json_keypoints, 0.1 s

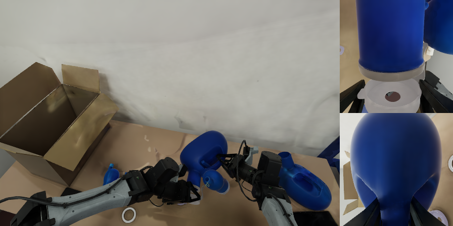R 320 -254 213, 69 64 -34, -11 -37 -92, 30. L 185 -124 175, -2 -75 -66, -16 -65 75, 65. Camera -42 -52 864, 69 0 -73, 0 -100 0
{"right": {"points": [236.5, -330.5, 254.3, 322.3, -244.7, 236.4, 316.7, -263.5, 190.1]}, "left": {"points": [187.1, -34.2, 254.0, 177.9, -152.1, 206.7, 191.4, -96.9, 143.2]}}

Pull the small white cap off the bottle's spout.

{"right": {"points": [236.5, -330.5, 254.3, 320.6, -250.4, 222.4, 318.4, -257.9, 204.0]}, "left": {"points": [185.2, -30.1, 256.3, 180.7, -134.8, 193.8, 187.3, -105.9, 160.8]}}
